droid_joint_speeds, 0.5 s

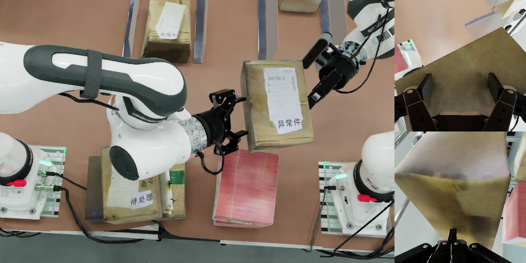R joints 2 -2 5 -154 55 59 -73, 117 -278 354, -74 62 25, -14 22 -96, 0. L joints -78 -5 -8 -130 84 153 119, 82 -121 349, 48 -68 -56, 82 12 55, 79. Camera -231 -14 1160, 31 0 -95, 4 -100 1

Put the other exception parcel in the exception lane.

[-0.13, 0.28, -0.13, 0.09, -0.04, -0.01, -0.17, 1.00, 0.09, 0.22, 0.07, 0.20, -0.08, 0.12, 0.10, 0.12]
